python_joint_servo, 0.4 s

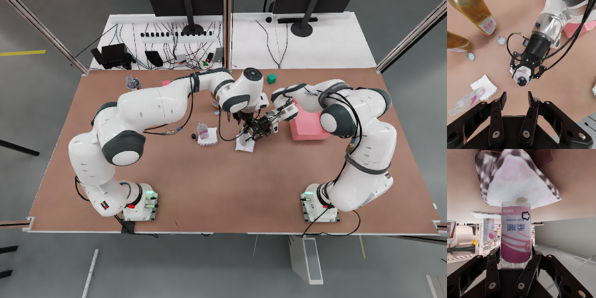R joints 26 36 -3 -120 81 95 24, 345 -93 118, -50 85 -18, -86 -51 0, 65. L joints -49 30 -16 -82 7 111 -31, 346 -82 252, -1 -2 -100, -55 -83 2, 55. Camera -96 14 1051, 36 1 -93, 0 -100 -1
right.servo_j([0.458, 0.626, -0.055, -2.096, 1.417, 1.654, 0.420])
right.gripper.move(0.065)
left.servo_j([-0.855, 0.526, -0.274, -1.433, 0.121, 1.931, -0.536])
left.gripper.move(0.055)

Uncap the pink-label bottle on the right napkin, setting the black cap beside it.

right.servo_j([0.453, 0.657, -0.055, -2.074, 1.413, 1.643, 0.410])
right.gripper.move(0.025)
left.servo_j([-0.890, 0.618, -0.263, -1.316, 0.152, 1.896, -0.560])
